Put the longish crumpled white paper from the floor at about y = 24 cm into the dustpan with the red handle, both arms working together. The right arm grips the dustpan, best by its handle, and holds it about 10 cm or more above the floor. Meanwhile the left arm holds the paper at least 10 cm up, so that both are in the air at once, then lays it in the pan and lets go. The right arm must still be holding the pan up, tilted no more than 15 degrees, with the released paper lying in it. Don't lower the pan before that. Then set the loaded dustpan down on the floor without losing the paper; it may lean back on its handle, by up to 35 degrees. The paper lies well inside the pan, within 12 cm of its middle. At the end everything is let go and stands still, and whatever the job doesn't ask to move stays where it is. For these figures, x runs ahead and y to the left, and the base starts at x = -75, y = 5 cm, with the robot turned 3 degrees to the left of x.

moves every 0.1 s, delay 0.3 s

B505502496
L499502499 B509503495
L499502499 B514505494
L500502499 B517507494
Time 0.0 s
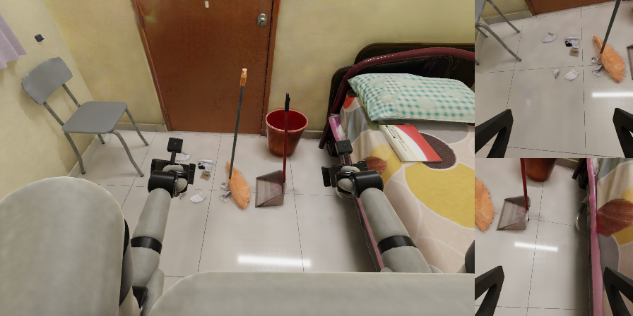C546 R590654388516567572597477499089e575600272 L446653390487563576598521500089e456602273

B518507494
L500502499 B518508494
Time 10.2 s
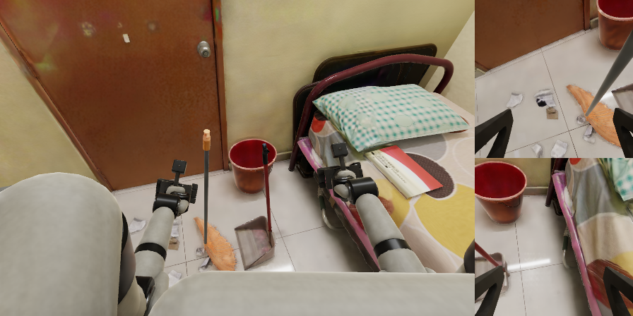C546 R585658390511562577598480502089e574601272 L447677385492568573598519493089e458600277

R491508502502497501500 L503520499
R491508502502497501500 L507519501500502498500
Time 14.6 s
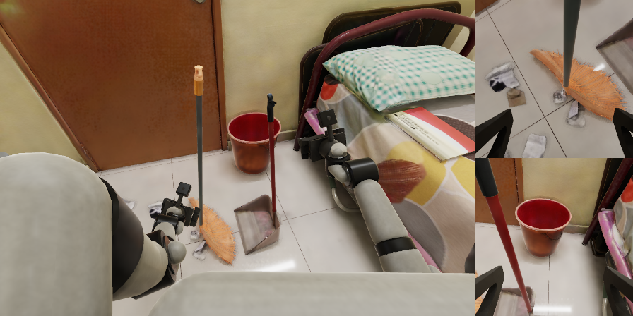C546 R561622398484538591597488523089e575602268 L450697376510575565595511472088e465594290

R490509502502497502500 L501526496499503500500
R493508501 L500520498
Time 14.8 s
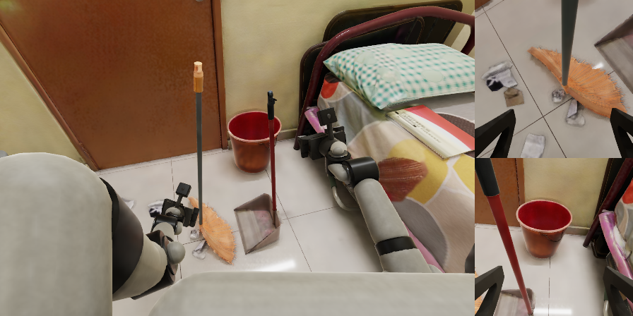C546 R560619399482536591596488523089e575602269 L450697376511575565595511471084e464594290

R495506501 L500514498
R492508502502498501500 L500518497499501500500
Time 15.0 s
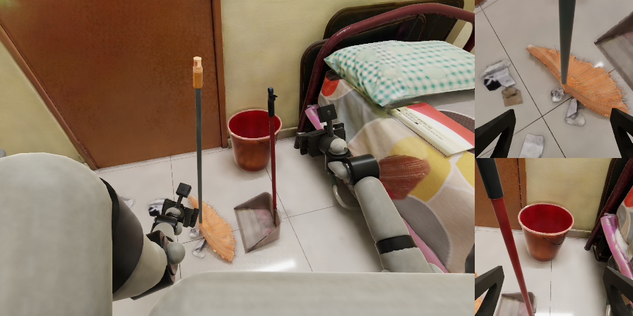C546 R559618399481535592596488524089e575601269 L450697375512576564595510470084e464594290

R493505502 L499516499
R490509502502497502500 L500524497499502499500
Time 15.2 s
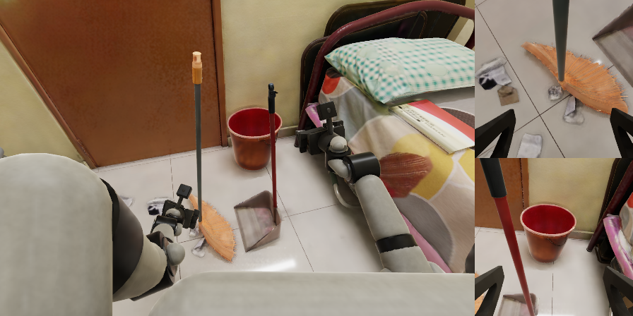C546 R558616399480534592596489525089e575601269 L451698374513576563595510469084e464594289

R493506502502497501500 L500519499
R491509502502497501500 L500525497499502500500
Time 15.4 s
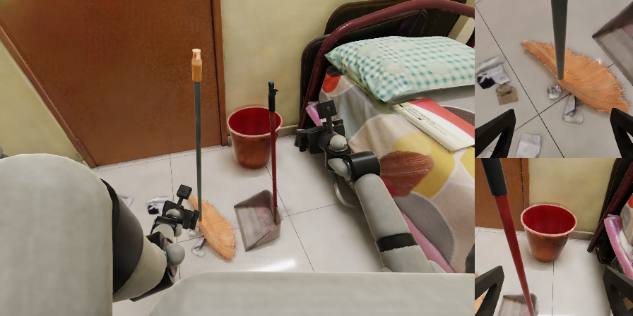C546 R557614400479533592596488526089e575601269 L451698374513576563595510469084e464594289

R492506501 L499520498
R494505501 L499514499
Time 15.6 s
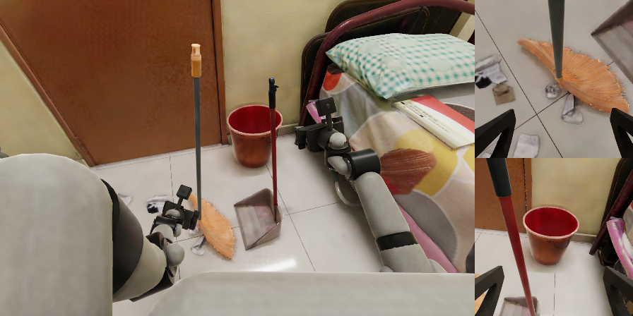C546 R556611400478532592596489527089e575601270 L451699374514577562594509468084e464594289

R493508502501498502500 L500518496499502500500
R493505502502498502500 L500516499
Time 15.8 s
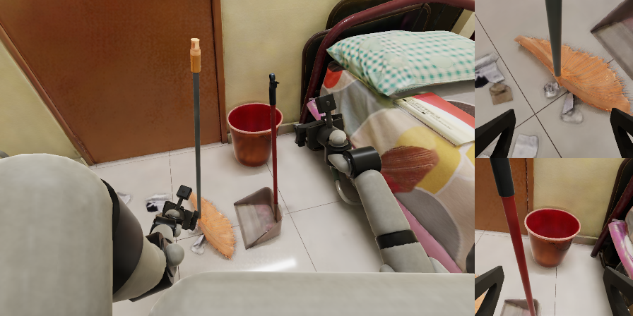C546 R554609401476530592595489528089e576600270 L451699373515577562594509467084e464594289

R491508502503497502500 L500524496499503500500
R492506501502498501500 L500520498
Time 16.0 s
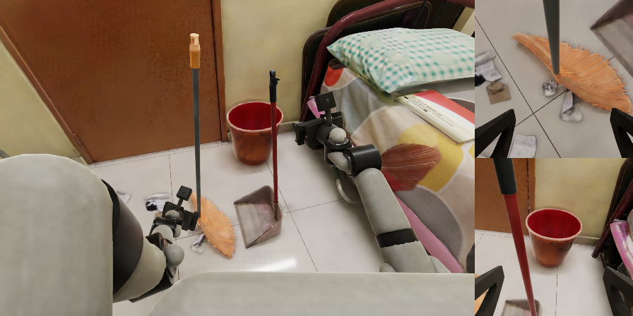C546 R554608401476530592595489529089e576601271 L451699373515577562594508466084e464595289

R490508502502497501500 L500526495499502499500
R492505502502498501500 L500520498
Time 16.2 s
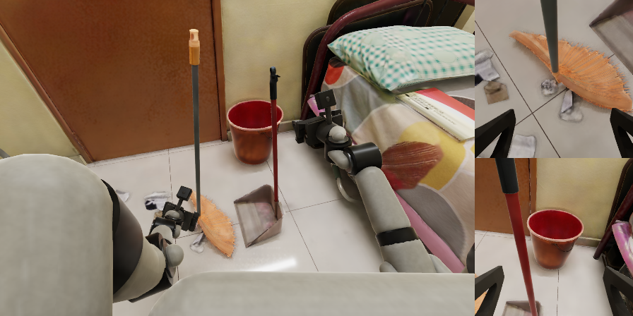C546 R553606401475529592595489529089e576600271 L451699373516578561593508465084e464595289

R495505501 L500514498
R492507501501498502500 L500518496499502500500
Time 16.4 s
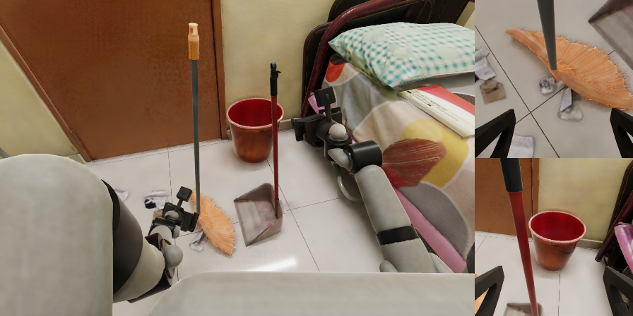C546 R552604401474528592595489530089e576600271 L451700372517578560593508464084e463595289

R493504501501498502500 L499516498
R490508502502497502500 L499525496499502500500
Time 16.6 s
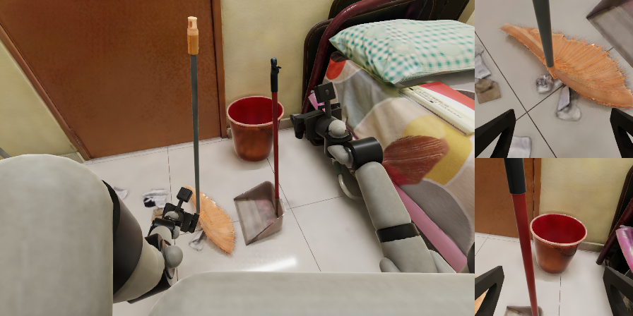C546 R551601402473527592594489531089e576600272 L452700371518578560593507464084e463595288

R492508502502497501500 L500520499
R489509502503497502500 L501526496499502499500
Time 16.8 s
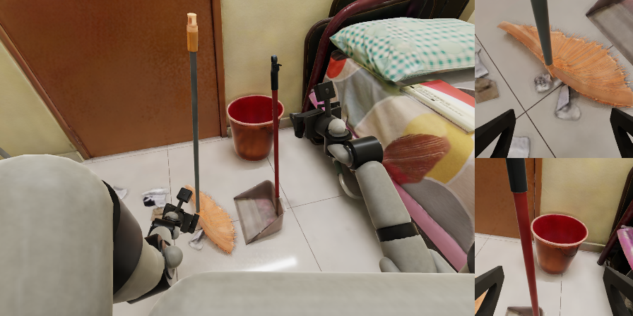C546 R550599402472525593594490532089e576599273 L451701371518579559593507463084e463595288

R492506502502498501500 L500520499
R494503501 L499513500
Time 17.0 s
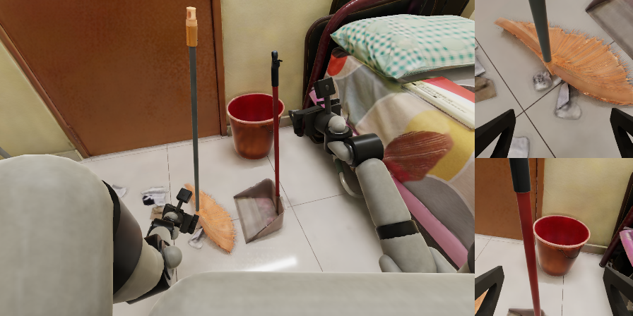C546 R549598402471525592594490533089e576599273 L452701370518579559592507462084e463595288

R493504502502497501500 L499518497499502500500
R493504501502498502500 L499516499
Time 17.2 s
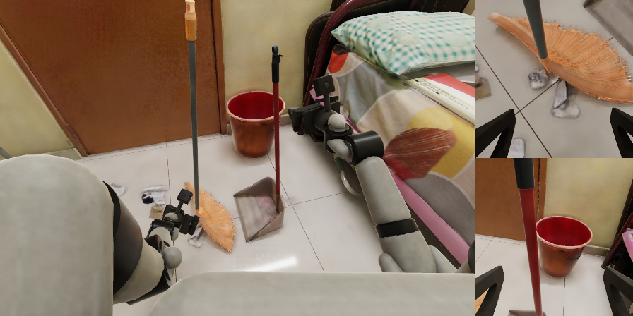C546 R548595403469523592594490534089e576599274 L452701370520579558592505461084e463594288

R491508502502497502500 L499525496
R493506501502498501500 L499519499500502500500
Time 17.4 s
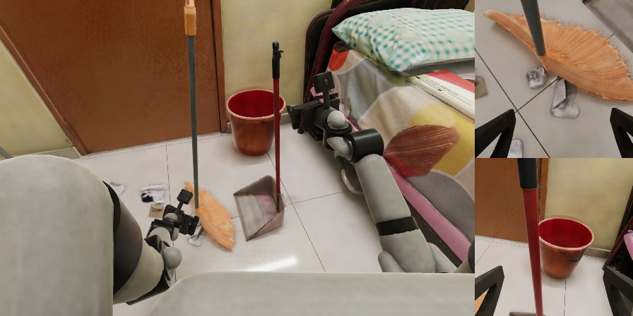C546 R547593403468522592593489535089e576599275 L452701369520579557592505460084e463595288

R491509502502497501500 L500526495
R492507501 L498519499500502500500
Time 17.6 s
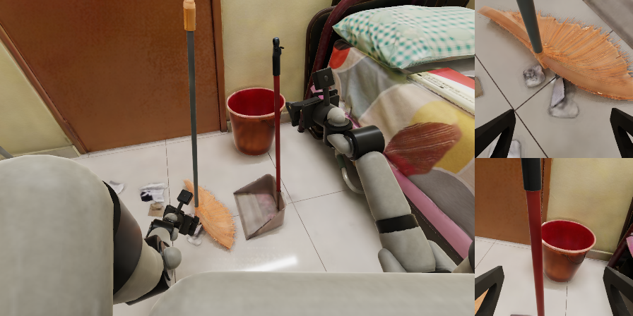C546 R546591403467521592593490535089e576598275 L452702369521580557591505460084e463595288

R494505501 L499513500
R493506501502498502500 L500517497499502500500
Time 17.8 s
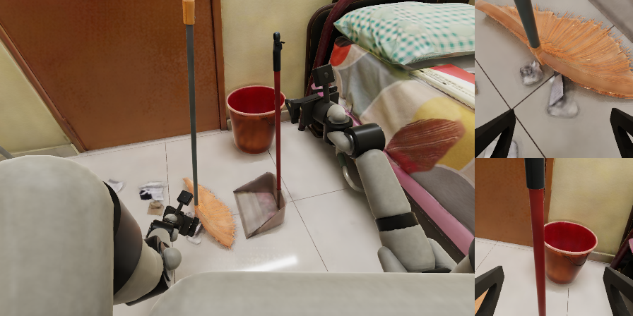C546 R545588404466519592592489537089e576598276 L452702368522580556591504459084e463595288

R493503501 L499515499
R492506501502498502500 L499523499499502499500
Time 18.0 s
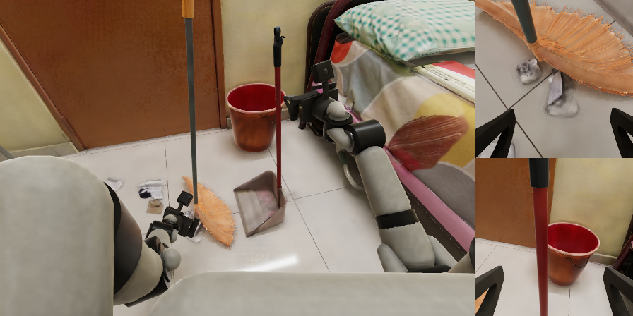C546 R544586404465519592592490537089e576597277 L452703368522580555591504458084e463595288

R491506502502498501500 L499526498
R491507502502497501500 L500526499500502499500
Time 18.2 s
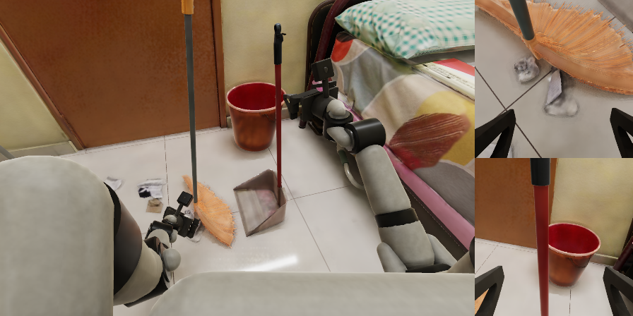C546 R544585404464517592592490538089e575597277 L453703367523580555590504457084e463595287

R493508501 L499519499
R495506500 L498515499500501500500
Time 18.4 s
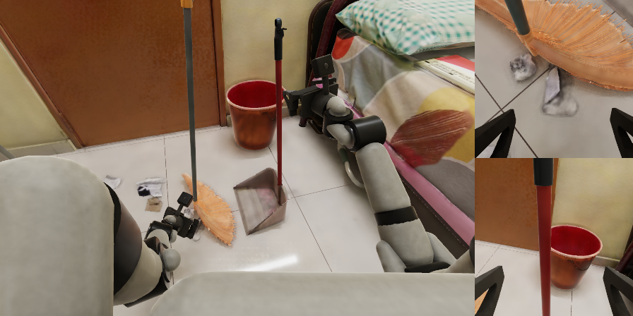C546 R542581405464515592592490538089e575597279 L453703367524581554590503456084e463595287

R496503500 L498513499500502500500
R495501501501499501500 L499512500
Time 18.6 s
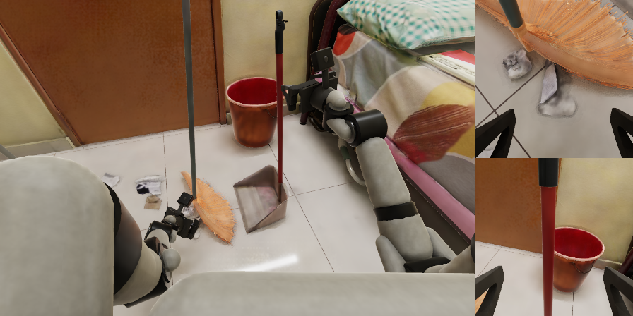C546 R541578405462515591591490539089e575596280 L453703366525581553589502455084e462595287

R496503501 L498510500
R496504501501499501500 L499509500
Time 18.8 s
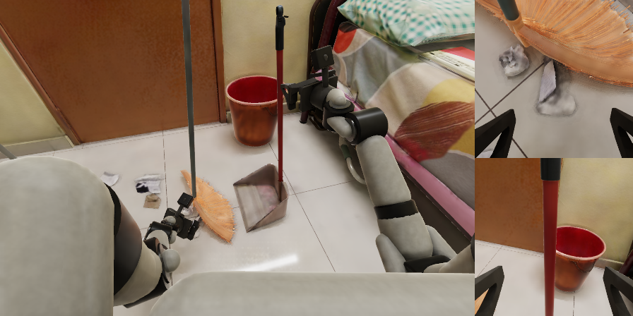C546 R541577405462515591591490540089e575596280 L453703366525581553589502455084e462595287

R496503500 L499509500
R496502500 L500509499499501500500
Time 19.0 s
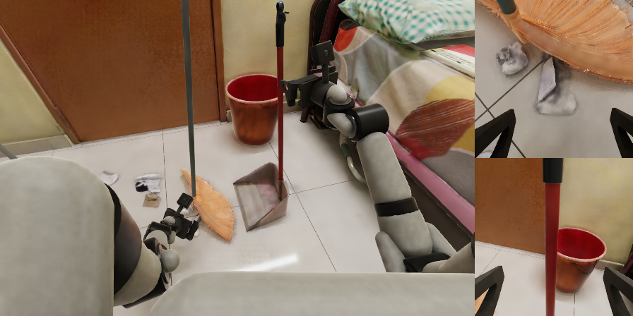C546 R540575405462514591591490540089e575595281 L453703366525581553589502454084e462595287

R496501500501498501500 L500509499
R497501500 L499505499
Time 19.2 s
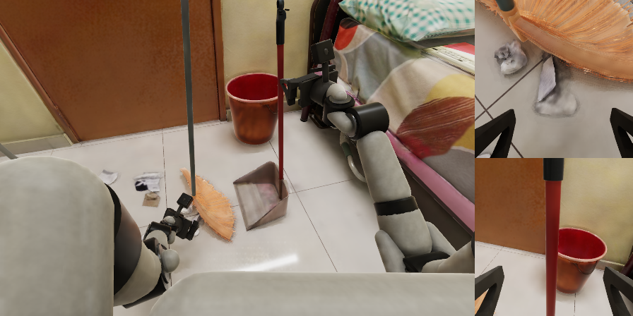C546 R540574406461514591591490540089e575595281 L453703366526581553589502454084e462595287

R498501500 L499503500
hold
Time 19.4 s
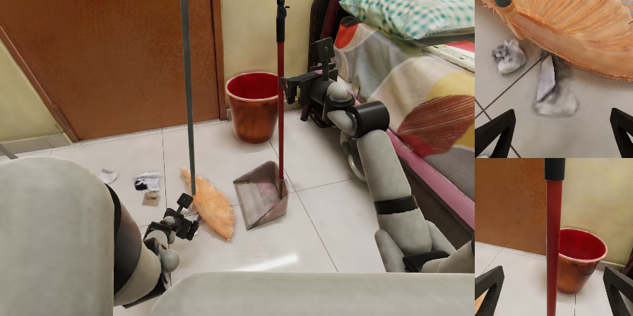C546 R540573406461513591591490540089e575595281 L453703366526581552589502454084e462595287

hold
hold
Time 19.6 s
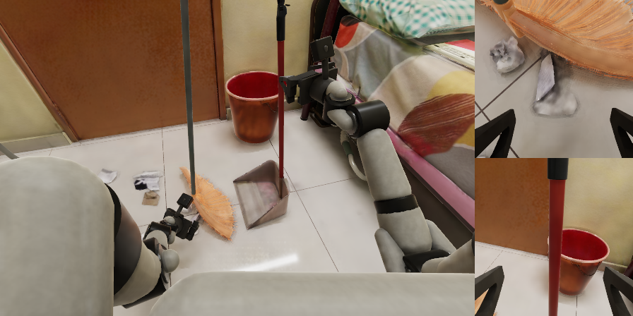C546 R539573406460513591591490541089e575595282 L453703366526581552589502454084e462595287

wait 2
R496505512 L500509502500503502500
R496505512 L500514506500504500500
R493508518500501501500 L501519509500505500500
R494510512 L498518511501504499500
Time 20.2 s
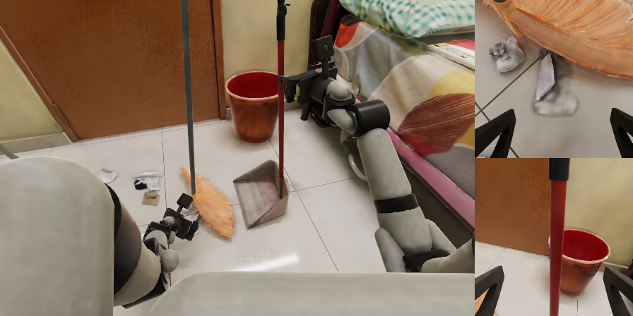C546 R539572406460513591590490542089e575595283 L453704365526581552588502453084e462596287

R492512518 L501519513501504501500
R495509512 L500517511501504500500
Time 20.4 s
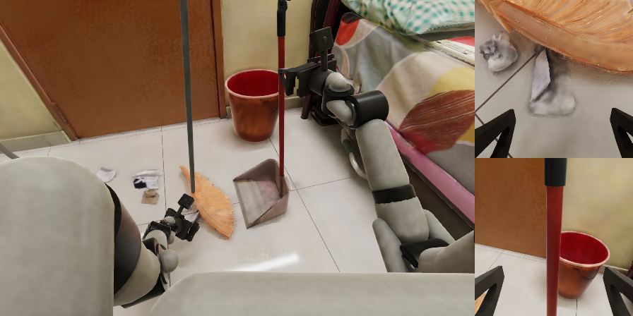C546 R538567410460511591590490541089e573592287 L453703365528582550586501450084e461595288

R493509516 L503517512501504500500
R496508510 L501513510
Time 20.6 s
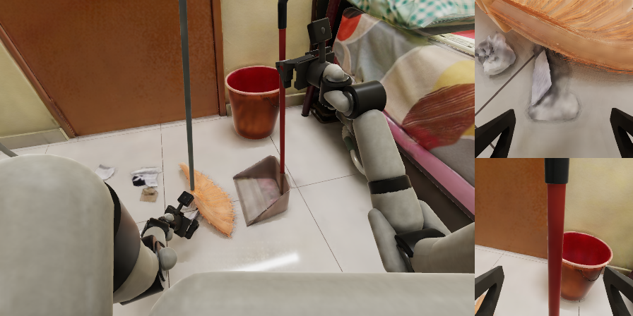C546 R536564413459512591590491542089e572589290 L453701367530582549585501447084e461594288

R495508513 L502514512501503500500
R497508511 L502511509500503500500
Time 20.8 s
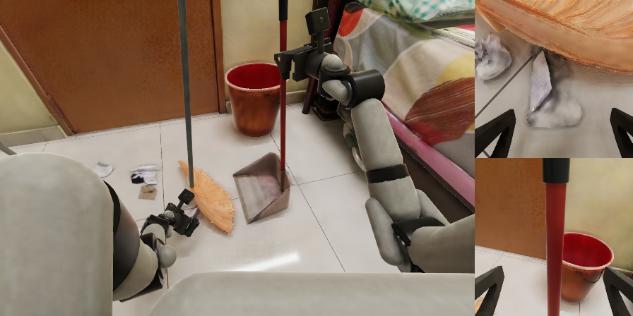C546 R535560415459512591590491542089e571587294 L454700369531582548583501445084e461593289

R496506512499501500485 L503511511
R496507512499501500485 L503511510
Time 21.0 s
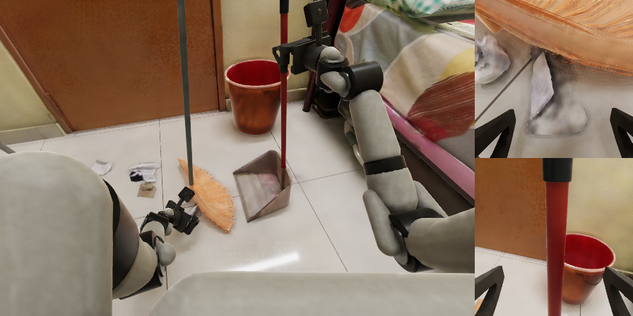C546 R534558417459512591590491542089e570585296 L454699369532582548583501444084e460593290

R497505512500501500492 L504510510
R499505511 L505509509
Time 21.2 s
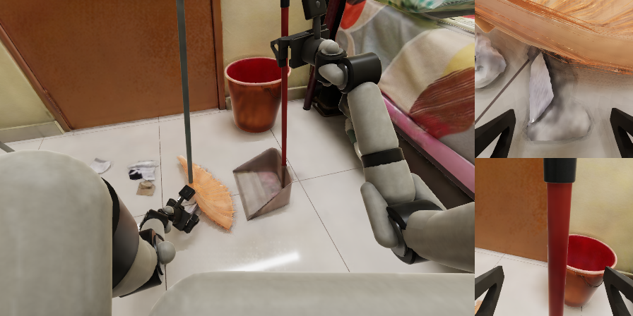C546 R533555419459512590590492542083e569582299 L454698371532582547582501442084e460593290

R500505509 L505507508
R501503506 L504504506
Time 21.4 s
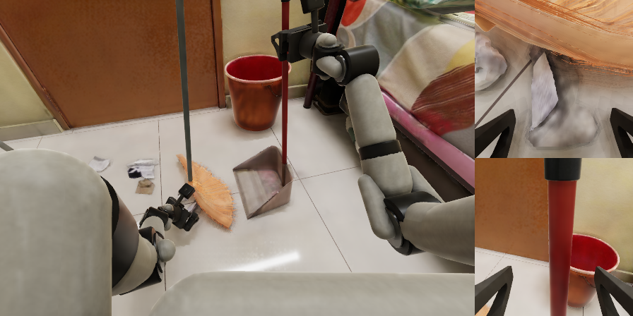C546 R531552422459512590590492542073e568580301 L454697372532582547582501442084e460592291

R501502506500502499491 L504503505
R501502508500502499491 L504502506
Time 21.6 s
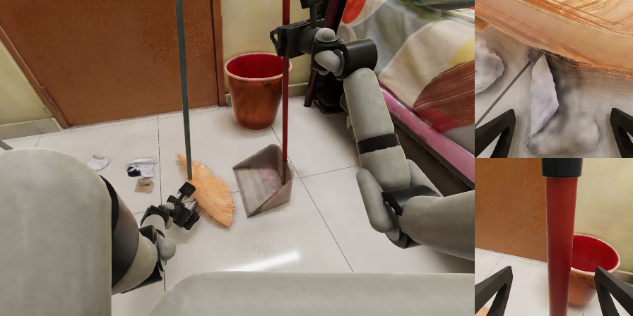C546 R531551423459512590590492542074e567579302 L454697373532582547582501442084e461592291

R500502508500501499494 L505504507
R501503506 L504503507
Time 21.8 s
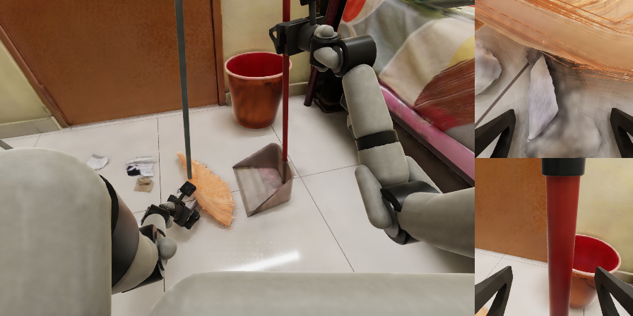C546 R530550424459512590590492542070e566578303 L455697373532582547582501442084e461592291

R503503504500501500460 L504501505501500499460
R503503502500501500460 L503499504501500500460
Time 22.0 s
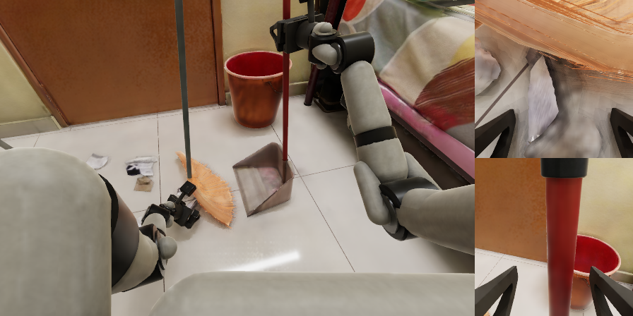C546 R530549425459513590590492542064e566576304 L455696374532582547582501442084e461592292

R503502501500501500460 L502498503501500500460
R502501501500501500470 L502498503501500500460
